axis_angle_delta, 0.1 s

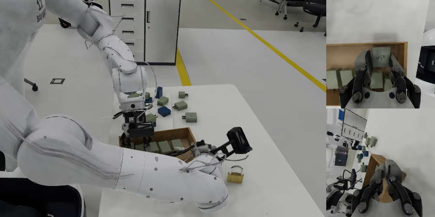R 543 -86 72, 28 88 -39, 38 -47 -79, 0. L 334 -80 49, 5 -57 -82, -100 -9 0, 42. Camera 344 -656 612, 10 83 -55, 99 -12 0

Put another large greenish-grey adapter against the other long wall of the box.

right position: -0.5 -0.1 -0.8; rotation: -0.55 0.82 0.15 1.3
left position: -0.3 -0.1 -1.9; rotation: 0.61 0.40 -0.69 0.5; gripper: 2.6
